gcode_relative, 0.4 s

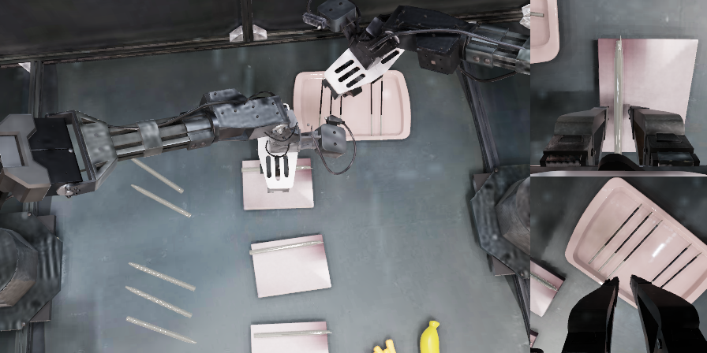R 249 -165 102, 13 18 -98, 53 -85 -9, 9. L 142 -21 25, 0 1 -100, -100 5 0, 19. Camera -184 14 937, 32 -2 -95, -10 -100 -1

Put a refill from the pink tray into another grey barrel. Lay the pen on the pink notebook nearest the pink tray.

T1 G91 G1 X-0.2 Y0.4 Z-0.3 A0.0 B0.0 C0.0 S9.2
T2 G91 G1 X-0.1 Y4.1 Z26.5 A-0.2 B-0.1 C3.7 S20.2
